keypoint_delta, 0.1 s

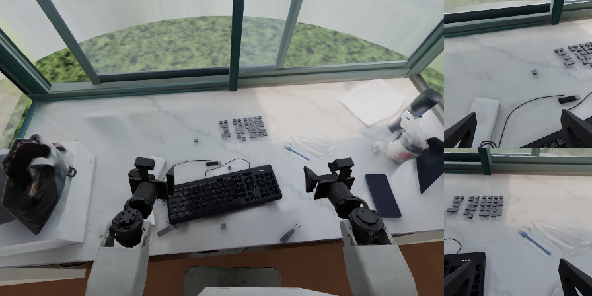R 301 622 280, -15 41 90, 99 1 15, 77. L -189 616 276, 10 43 90, 99 1 -12, 79. Base. Head 0 61. Camera 826, 0 87 49, 100 0 0

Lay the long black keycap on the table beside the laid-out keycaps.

R517504506488505484458504501 L490508488510517478541518496 B500500500
